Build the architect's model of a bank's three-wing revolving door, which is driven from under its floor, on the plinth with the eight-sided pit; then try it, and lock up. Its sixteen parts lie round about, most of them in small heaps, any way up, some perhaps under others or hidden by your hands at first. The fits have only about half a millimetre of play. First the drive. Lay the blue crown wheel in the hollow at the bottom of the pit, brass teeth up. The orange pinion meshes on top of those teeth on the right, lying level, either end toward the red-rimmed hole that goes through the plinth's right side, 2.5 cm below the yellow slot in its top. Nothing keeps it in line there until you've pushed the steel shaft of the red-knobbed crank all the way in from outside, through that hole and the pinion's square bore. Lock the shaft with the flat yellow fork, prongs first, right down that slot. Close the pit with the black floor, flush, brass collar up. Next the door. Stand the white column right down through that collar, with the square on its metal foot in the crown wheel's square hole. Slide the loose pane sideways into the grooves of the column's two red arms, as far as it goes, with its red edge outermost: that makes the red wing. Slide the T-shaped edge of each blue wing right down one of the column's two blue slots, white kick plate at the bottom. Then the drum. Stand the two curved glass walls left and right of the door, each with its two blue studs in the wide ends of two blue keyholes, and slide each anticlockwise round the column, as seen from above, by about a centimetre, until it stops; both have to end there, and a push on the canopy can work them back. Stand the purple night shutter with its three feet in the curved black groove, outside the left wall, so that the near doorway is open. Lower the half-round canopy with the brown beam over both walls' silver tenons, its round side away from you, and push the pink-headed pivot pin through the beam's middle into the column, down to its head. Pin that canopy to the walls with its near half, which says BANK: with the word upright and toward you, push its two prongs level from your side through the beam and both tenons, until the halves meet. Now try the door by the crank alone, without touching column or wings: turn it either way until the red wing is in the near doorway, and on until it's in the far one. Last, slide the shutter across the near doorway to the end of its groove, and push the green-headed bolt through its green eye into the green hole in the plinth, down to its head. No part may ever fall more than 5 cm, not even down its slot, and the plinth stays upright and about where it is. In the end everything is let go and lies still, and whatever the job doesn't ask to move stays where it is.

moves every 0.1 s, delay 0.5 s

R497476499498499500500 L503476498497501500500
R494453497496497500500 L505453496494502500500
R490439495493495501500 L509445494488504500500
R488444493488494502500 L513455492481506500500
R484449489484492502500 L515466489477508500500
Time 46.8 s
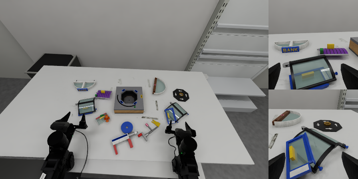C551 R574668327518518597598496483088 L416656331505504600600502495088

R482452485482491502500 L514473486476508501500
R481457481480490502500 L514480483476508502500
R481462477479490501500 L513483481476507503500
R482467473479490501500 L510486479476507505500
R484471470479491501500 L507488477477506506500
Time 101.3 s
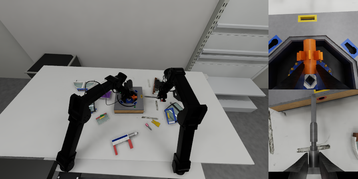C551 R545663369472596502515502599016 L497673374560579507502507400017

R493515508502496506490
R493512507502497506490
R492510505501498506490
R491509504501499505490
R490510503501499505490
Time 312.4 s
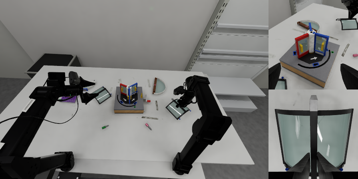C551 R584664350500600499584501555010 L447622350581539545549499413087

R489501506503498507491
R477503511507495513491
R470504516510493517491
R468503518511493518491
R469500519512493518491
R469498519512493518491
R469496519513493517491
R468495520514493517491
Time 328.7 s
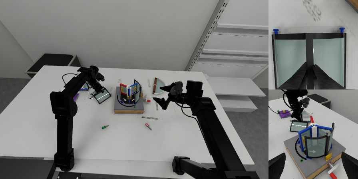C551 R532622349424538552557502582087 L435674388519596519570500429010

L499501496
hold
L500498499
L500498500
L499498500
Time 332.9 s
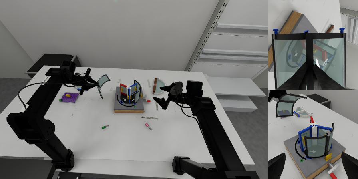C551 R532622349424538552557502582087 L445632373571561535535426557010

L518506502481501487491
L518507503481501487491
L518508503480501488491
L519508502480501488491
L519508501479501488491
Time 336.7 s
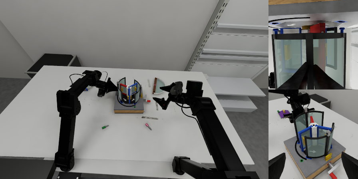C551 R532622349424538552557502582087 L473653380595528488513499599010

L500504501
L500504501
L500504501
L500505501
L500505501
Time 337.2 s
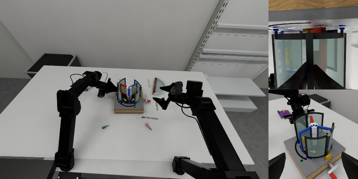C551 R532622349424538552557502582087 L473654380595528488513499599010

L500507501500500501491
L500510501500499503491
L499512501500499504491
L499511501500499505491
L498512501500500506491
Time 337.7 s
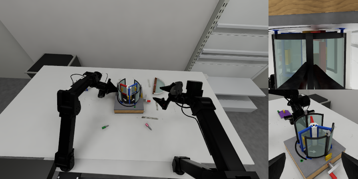C551 R532622349424538552557502582087 L473655380595527488513499599010

L498514502501499507491
L497514501500499507491
L500500500500500500491
hold
hold
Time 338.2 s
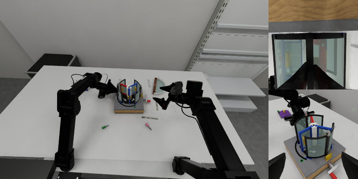C551 R532622349424538552557502582087 L473657380595528489512499599010

L500502500
L500502500
L499502501
L499503501
L499503499500497500491
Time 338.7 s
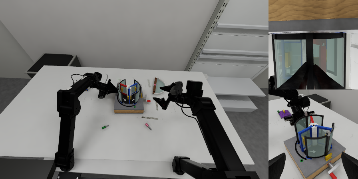C551 R532622349424538552557502582087 L473657380595528489512499599010

L499503497500493500491
L500503497500492502491
L500500500500500500491
L500500500500500500491
L499500497
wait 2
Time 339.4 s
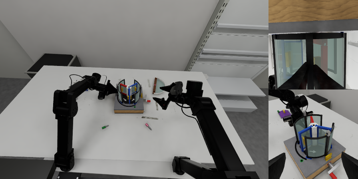C551 R532622349424538552557502582087 L472657378596526494506498600010

hold
hold
L501500501499501502491
L502501502499502503491
L501502500499499502491
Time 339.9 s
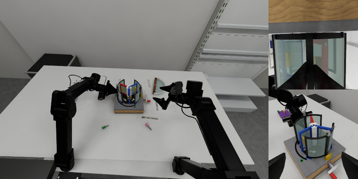C551 R532622349424538552557502582087 L472657378597525494507498600010

L499504498500495501491
L500503498499493501491
L501503497498494501491
L501503497499496501491
L501503497
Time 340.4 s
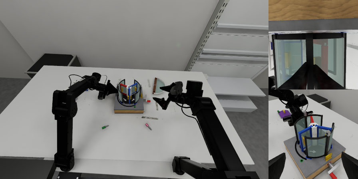C551 R532622349424538552557502582087 L473657378596528493507498600010

L501502496
L501502494
L502502492
L500500500500500500491
L500500500
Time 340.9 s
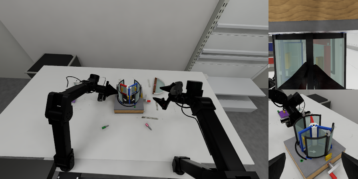C551 R532622349424538552557502582087 L473657377596528501499498600010

hold
hold
hold
L500501499500500500516
L500501499500500500516
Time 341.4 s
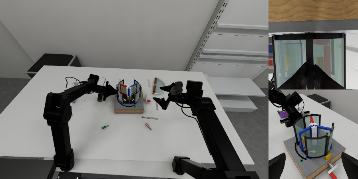C551 R532622349424538552557502582087 L472657377595530503498498600010

L500501500500500500512
L499501503
L499501503
L499502503
L499502503
L488498501
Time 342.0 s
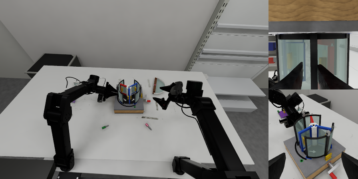C551 R532622349424538552557502582087 L473657375596528501499500600024

L477494500
L468497500504500504510
L468502499508502506510
L476510499513504510506
L483515499515505512500
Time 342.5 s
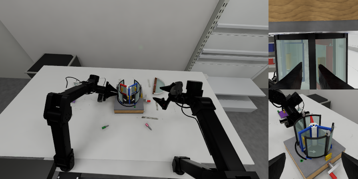C551 R532622349424538552557502582087 L472657376596529502499497600024

L488516500516507513500
L488515501516507514500
L487516501516507514500
L487515501516508514500
L487515501515509514500
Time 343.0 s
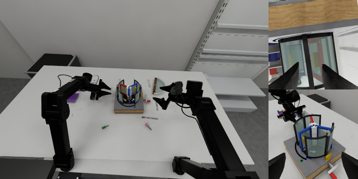C551 R532622349424538552557502582087 L459658378591540505503479598034

L487515500514510514500
L487515499514511514500
L486514499514511514500
L486514500513511514500
L485513500513512514500
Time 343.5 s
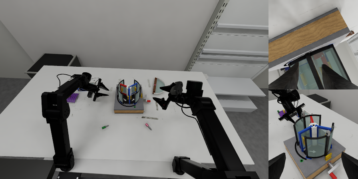C551 R532622349424538552557502582087 L454663379583555508520459589034

L485513500512513514500
L484513500511514514500
L484512499511514514500
L484511499511514514500
L484510499510515514500
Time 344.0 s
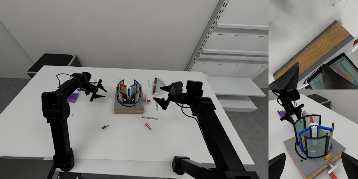C551 R532622349424538552557502582087 L449668379571570509544447573034

L483509500510515514500
L483509499509516514500
L483509499508516514500
L483508499507517514500
L483508499507517514500
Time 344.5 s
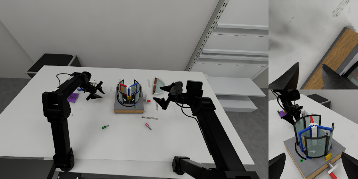C551 R532622349424538552557502582087 L443673379557582509568447551034

L483507499506518514500
L483506499506518514500
L483505499505518514500
L483505498504518514500
L483504499504518514500
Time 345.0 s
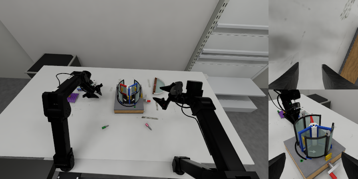C551 R532622349424538552557502582087 L435676379541591509587458524034

L483504499503518514500
L483502499502519514500
L483501499501519513500
L482501499500519513500
L482501499500519513500
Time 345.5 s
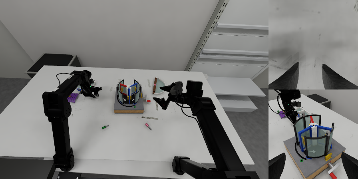C551 R532622349424538552557502582087 L428678378523597509597477496034

L482500498499519514500
L483500498499519514500
L483499499498519513500
L483498499497519513500
L482496499497518513500
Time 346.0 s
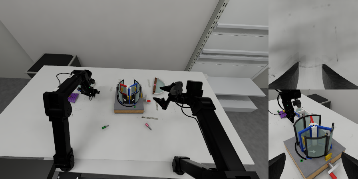C551 R532622349424538552557502582087 L419679379505600509594498467034

L482497498496518513500
L483496499495518513500
L483495499494518513500
L483495499493518513500
L483495498492518513500
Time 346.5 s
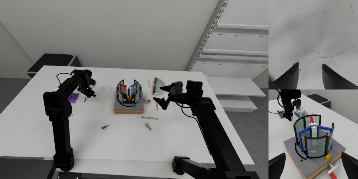C551 R532622349424538552557502582087 L411678378486599509579516442034

L483494498492518513500
L484494498492517513500
L484493499491517512500
L484492500491517512500
L483491499490516513500
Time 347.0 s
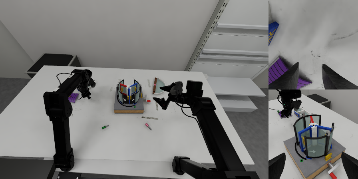C551 R532622349424538552557502582087 L402675379468594508556526421034

L482492499489515513500
L482491499488515513500
L482492498487515513500
L482492497487515513500
L482493498487514512500
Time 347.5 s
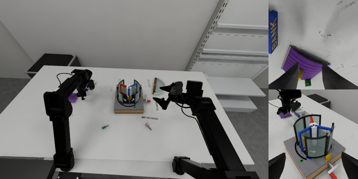C551 R532622349424538552557502582087 L395671379451587508527523407034

L488494500492509508500
L489498500495505505500
L490503499496503503500
L489503499496502503500
L490503500497502503500
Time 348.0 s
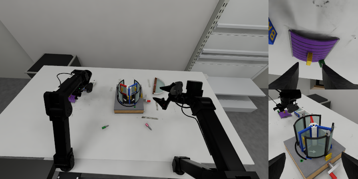C551 R532622349424538552557502582087 L386668379436577506501509400034

L491504500497502502500
L492505499497502502500
L492504499497502502500
L493503500498502502500
L495502500
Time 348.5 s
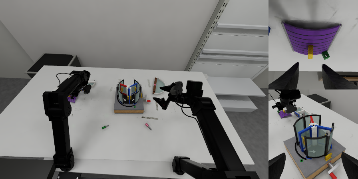C551 R532622349424538552557502582087 L382667379432573506495504400034

L498501499
hold
hold
L499498499
hold
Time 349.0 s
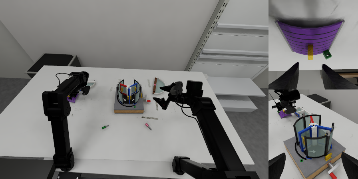C551 R532622349424538552557502582087 L379669379430571506492501400034

hold
hold
hold
L489508500499500500500
L479516501
L478518502499500500500
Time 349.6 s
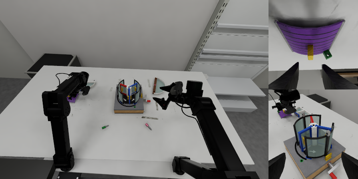C551 R532622349424538552557502582087 L379669379430571506492501400034

L484517503
L491514503
L493511503
L495509503
L497508503
L498508502
L499508501
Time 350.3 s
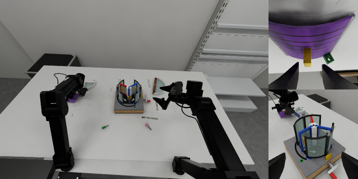C551 R532622349424538552557502582087 L370675379429570505492499400034

L500506501500501498466
L500505502500501498466
L501504502500500499480
L501504501500500499491
L501504501500500499491
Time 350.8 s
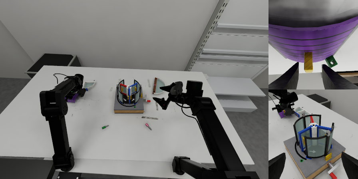C551 R532622349424538552557502582087 L368677380429570505492499400034

L501504500500500499491
L501497500
L501490501
L501475500
L500463499
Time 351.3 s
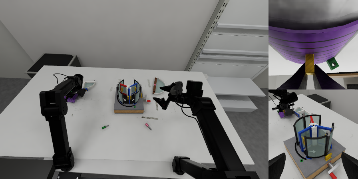C551 R532622349424538552557502582087 L368677380429571505491499400010

L500472498
L499488497
L499499498
L499498499
L499498500
hold
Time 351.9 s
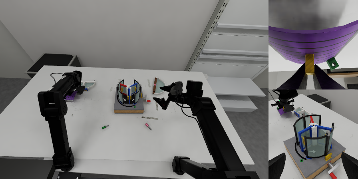C551 R532622349424538552557502582087 L368667381430572506491500400010

hold
hold
L514500500503499493491
L528501500507498486491
L540500499509498481491
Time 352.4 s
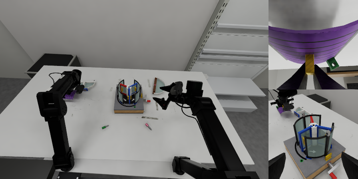C551 R532622349424538552557502582087 L368667380430572505491499400010

L543498499509497481491
L542498497508496480491
L543499496508495480491
L528498498505496487491
L529497498505496487491
L534497496505495484491
L529497497505497486491
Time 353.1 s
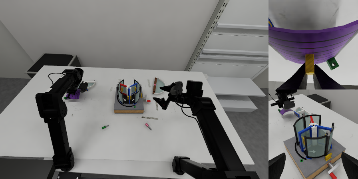C551 R532622349424538552557502582087 L384667379450586511496511401010

L530495496505497486491
L534494495505495484491
L531494498504496486491
L531494496504496486491
L535493494504495484491
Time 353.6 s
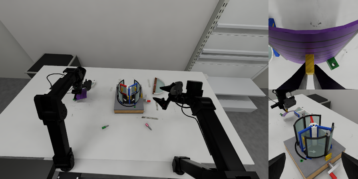C551 R532622349424538552557502582087 L398666377470594515505517402010

L530493496504496486491
L531492496504496485491
L535492494504495483491
L531492497504496485491
L532490497504496484491
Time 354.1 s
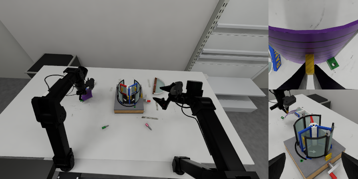C551 R532622349424538552557502582087 L410664374488598518516520403010

L535490495504495482491
L530490497504497486491
L531489497505496485491
L536489495505495482491
L529490497504497485491
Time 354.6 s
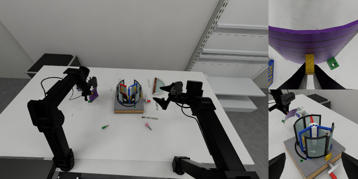C551 R532622349424538552557502582087 L422662371506598520526518405010

L530488498505497484491
L534488495505496481491
L543485492506497477491
L544484491505498477491
L530487496504499484491
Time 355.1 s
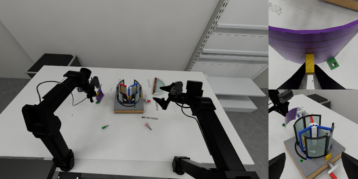C551 R532622349424538552557502582087 L436658367526593525536515408010

L530488496503499485491
L533490494502499484491
L536489494502501483491
L529493501503501488491
L524497506503501493491
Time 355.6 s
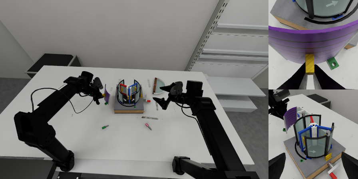C551 R532622349424538552557502582087 L450655362548582530544508410010

L520498507502501495491
L517498506502500496491
L514497505502500496491
L511497506503500497491
L509498506502500498491
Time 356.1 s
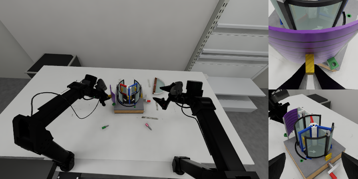C551 R532622349424538552557502582087 L462655360560574531545501411010

L510498506
L510498506502501498491
L509497506503501498491
L506496504503501498491
L505495503503500498491
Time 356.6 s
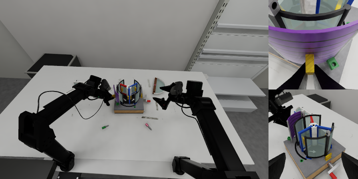C551 R532622349424538552557502582087 L467657361561573531546499411010

L504495502
L504494502
L504493502502501498491
L504493502502501498491
L503495502
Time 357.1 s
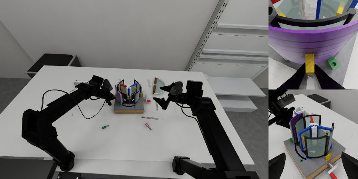C551 R532622349424538552557502582087 L469658362562572531545499411010

L502497500
L502498500
hold
hold
hold
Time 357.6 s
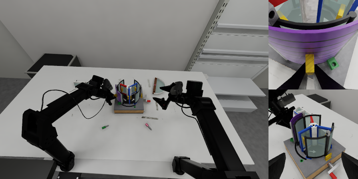C551 R532622349424538552557502582087 L469657363562572532546500411010

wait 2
L500502500
L500504500
L500505500
L500505500
L500504501
L500504501
L500504500
